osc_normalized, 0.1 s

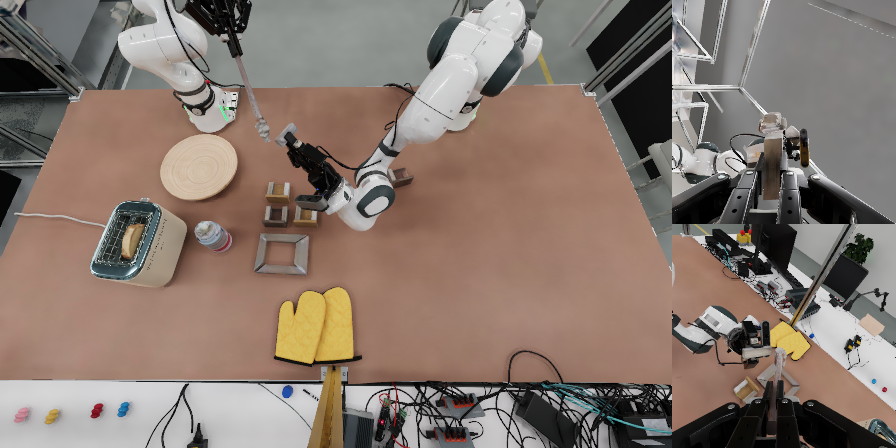R 303 -183 551, 71 26 -65, 59 -72 36, 8. L 410 -94 407, -34 -58 74, 38 64 67, 17. Camera 828 28 931, -35 -1 -94, 0 100 -1

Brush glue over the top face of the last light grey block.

[0.002, -0.001, 0.002, 0.000, 0.000, 0.000, 1.00, 0.000, 0.000, 0.000, 0.000, 0.000, 0.000, 1.00]
